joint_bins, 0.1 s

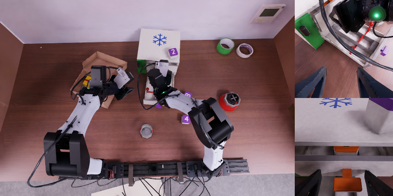R joints 32 116 68 15 34 21, 490 -47 107, 88 -11 -46, -12 -99 0, 64. L joints -5 93 60 -21 39 41, 382 112 151, 41 -67 -62, -86 -52 0, 45. Camera 29 34 894, 36 -1 -93, -2 -100 0

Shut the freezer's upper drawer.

127 129 130 128 127 127 176 128 128 128 128 128 128 123
